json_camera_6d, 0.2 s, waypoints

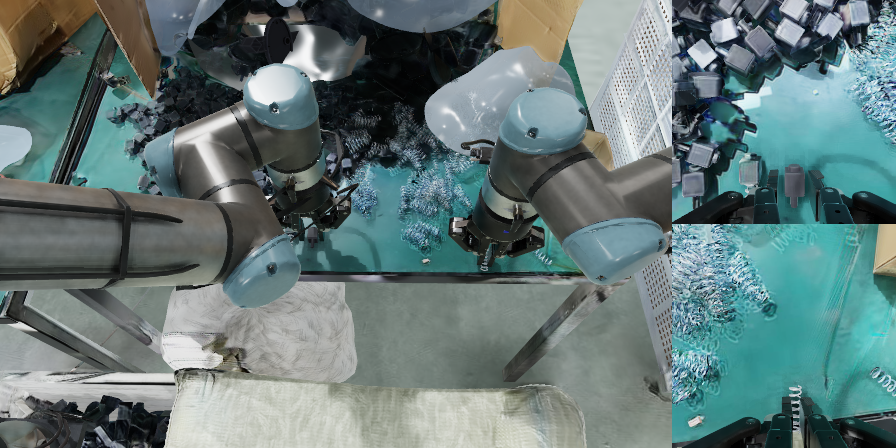R 228 49 755, 8 49 87, 98 13 -16, 10. L -39 13 796, 7 49 87, 100 1 -8, 28. Camera 716, -7 -49 -87
{"right": {"position": [0.228, 0.049, 0.755], "rotation": [0.189, -0.860, 0.475, 0.979, 0.127, -0.159], "gripper": 0.010}, "left": {"position": [-0.039, 0.013, 0.796], "rotation": [0.049, -0.870, 0.491, 0.996, 0.008, -0.085], "gripper": 0.028}}

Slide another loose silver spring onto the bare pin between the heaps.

{"right": {"position": [0.227, 0.040, 0.738], "rotation": [0.189, -0.860, 0.475, 0.979, 0.127, -0.159], "gripper": 0.000}, "left": {"position": [-0.041, 0.002, 0.779], "rotation": [0.048, -0.870, 0.491, 0.996, 0.007, -0.085], "gripper": 0.028}}
